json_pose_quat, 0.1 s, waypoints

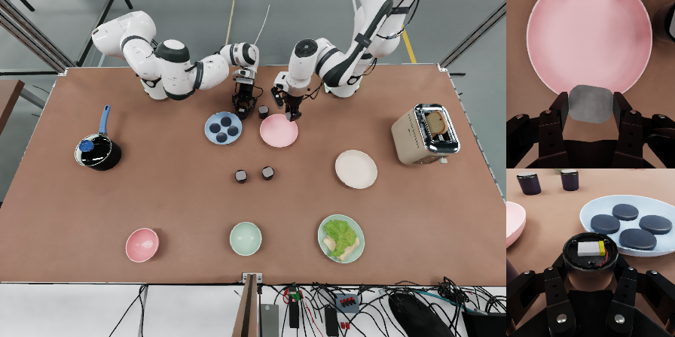R 175 -49 22, 91 -17 -37, -19 -98 0, 59. L 266 189 136, 1 2 -100, -95 -33 -1, 50. Camera 822 24 940, -33 -1 -94, 0 100 -1
{"right": {"position": [0.175, -0.049, 0.022], "rotation": [0.052, 0.825, -0.077, 0.557], "gripper": 0.059}, "left": {"position": [0.266, 0.189, 0.136], "rotation": [0.009, -0.814, 0.581, 0.001], "gripper": 0.050}}

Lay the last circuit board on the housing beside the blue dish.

{"right": {"rotation": [0.052, 0.826, -0.077, 0.556], "gripper": 0.045}, "left": {"position": [0.266, 0.187, 0.138], "rotation": [0.009, -0.813, 0.582, 0.002], "gripper": 0.039}}
